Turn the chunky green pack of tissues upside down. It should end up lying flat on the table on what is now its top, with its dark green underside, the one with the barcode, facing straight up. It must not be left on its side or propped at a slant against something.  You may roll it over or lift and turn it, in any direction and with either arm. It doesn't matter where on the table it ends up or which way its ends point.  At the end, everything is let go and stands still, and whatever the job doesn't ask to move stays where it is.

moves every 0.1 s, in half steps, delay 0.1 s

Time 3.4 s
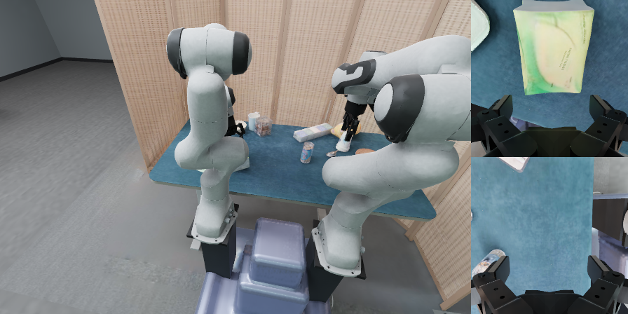C538 R619633453498600496477496403085e594544341 L499670484527593475589486544085e483537407

L488592509509504482500
L488596504503504484500
L494578504501504490500
L502560507500504494500
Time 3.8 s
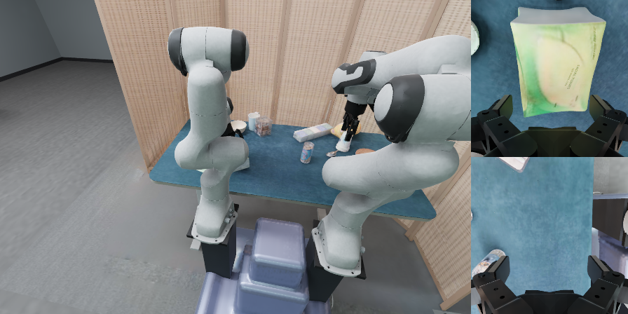C538 R619633453498600496477496403085e594544341 L498681485534592480587478544085e482537416

L529536521501506496500
L554518534501506496500
L581506548503506497500
L598502554
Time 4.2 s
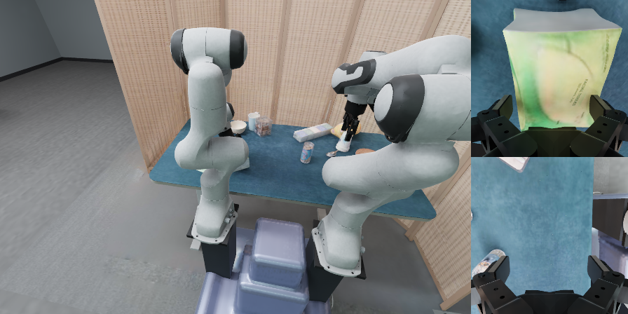C538 R619633453498600496477496403085e594544341 L501687486535591479587477544085e481539424

L603502556
L603502556
L601504557
L599504556
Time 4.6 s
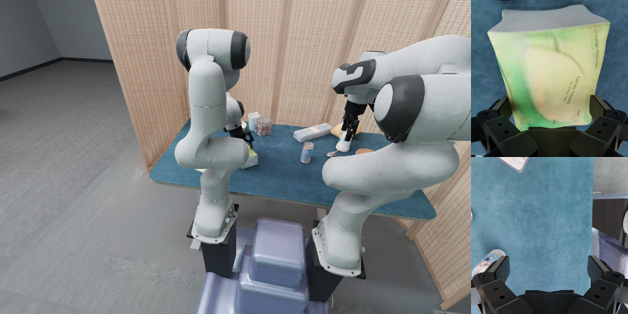C538 R619633453498600496477496403085e594544341 L515687492535592480587476542085e484541428

L599504556
L601504557
L568496541
L536488525
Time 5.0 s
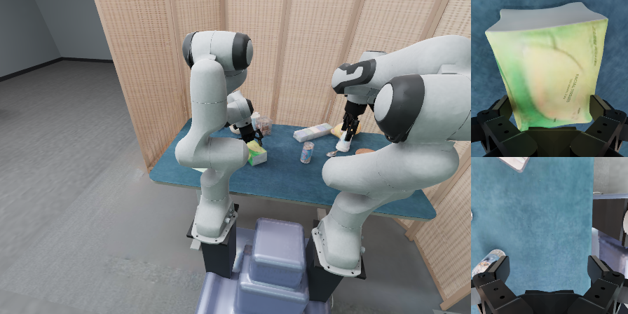C538 R619633453498600496477496403085e594544341 L528687498535591480587476542085e486543434

L502460511494502511500
L485430501487502523500
L471408487481502536500
L459396477478502543500
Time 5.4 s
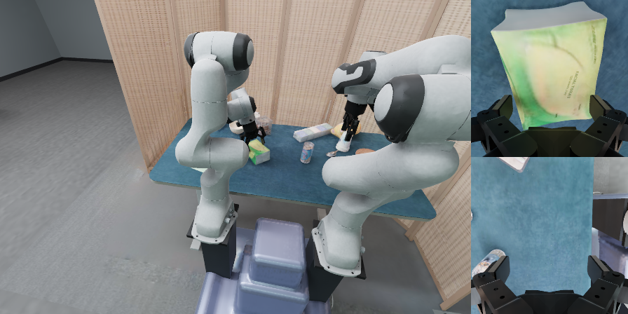C538 R619633453498600496477496403085e594544341 L529683500530593477588482544085e487543434

L459394473481502540500
L461398471485502535500
L473426480489502524500
L479452486493502514500
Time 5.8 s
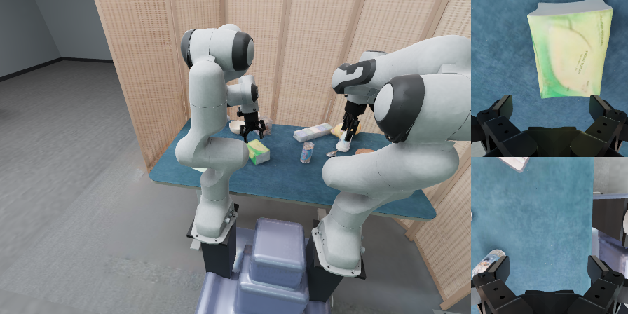C538 R619633453498600496477496403085e594544341 L525670497514594469590501544085e487540426

L486474491495502509500
L487486493495502507500
L489490494495502507500
L489490494496504505500
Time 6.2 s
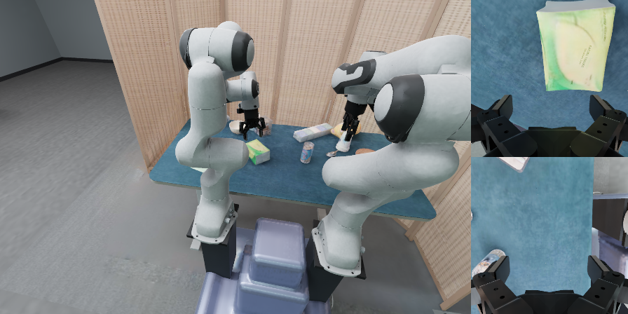C538 R619633453498600496477496403085e594544341 L524667496511594468589505545085e487539423

L492490497
L496490501
L497492501
L500496500
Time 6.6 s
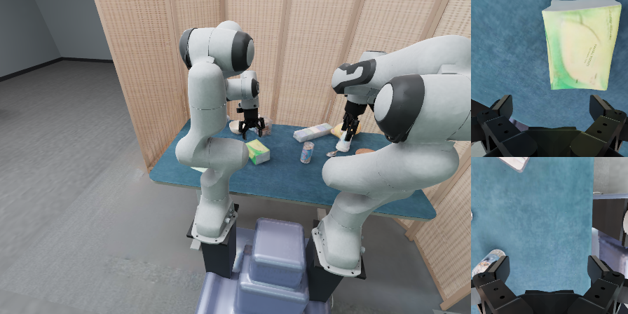C538 R619633453498600496477496403085e594544341 L523666496509594466590507543085e487539423

hold
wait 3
L476526489500492500500
L452554481500486500500
L442578477500484500500
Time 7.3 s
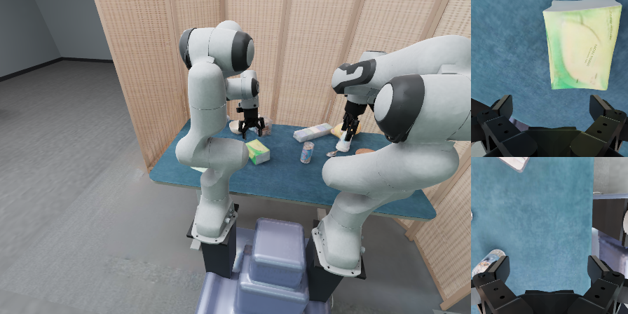C538 R619633453498600496477496403085e594544341 L522667495509594466589508544085e486539423

L443596480503484499500
L464592487503488499500
L482584496503494497500
L497570503504498495500
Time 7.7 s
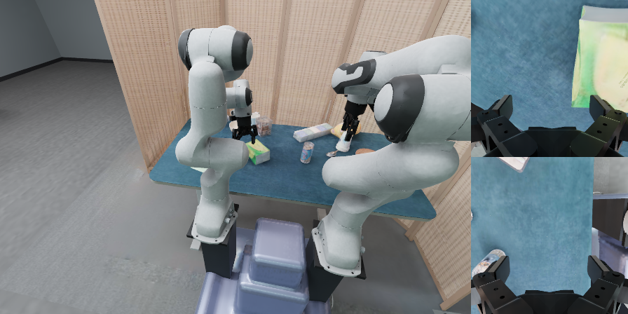C538 R619633453498600496477496403085e594544341 L514677492509593466586510550085e486540426

L502560507505500491500
L502550507508500490500
L500544506508500490500
L492534499508500488500
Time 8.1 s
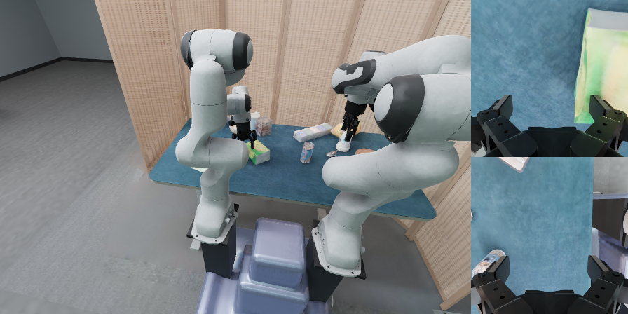C538 R619633453498600496477496403085e594544341 L514684492511594467586508551085e486541430

L481528493510500484500
L472526488511500481500
L462528482511498481500
L456530480513498481500
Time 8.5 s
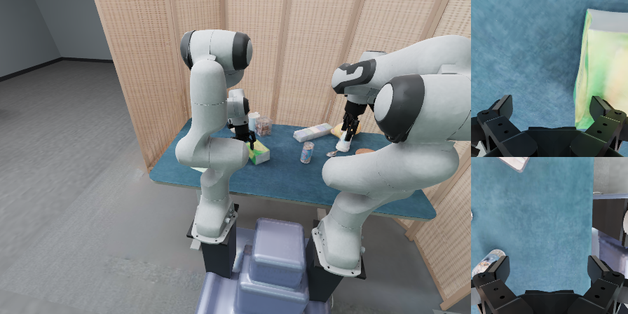C538 R619633453498600496477496403085e594544341 L513686491517594469586501551085e485541431

L453534477515498482500
L457544478515500482500
L461552480515500482500
L466556482513500488500
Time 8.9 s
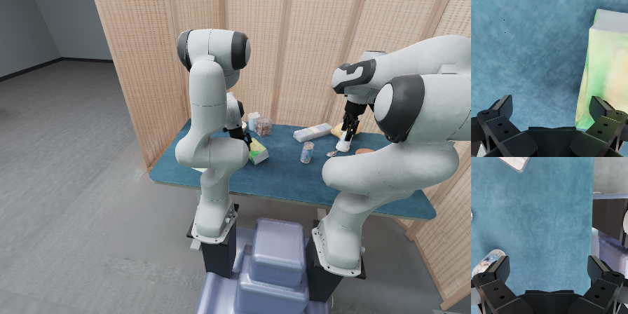C538 R619633453498600496477496403085e594544341 L509689489526593474586490551085e484541430

L473558486510500491500
L476554489508500494500
L479548493505500498500
L474532491
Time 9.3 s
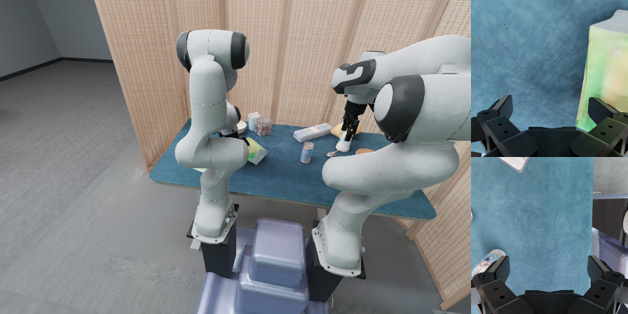C538 R619633453498600496477496403085e594544341 L506694487531592477585484550085e483541431

L466518488
L471464492502498505500
L476416496500498511500
L502378507493500519500
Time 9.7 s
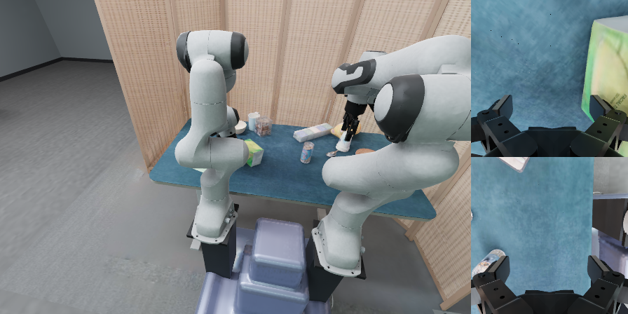C538 R619633453498600496477496403085e594544341 L503695485530592476585486550085e483541431

L526356518491498526500
L563376561484498539500
L599408599477498547500
L613458619473500552500
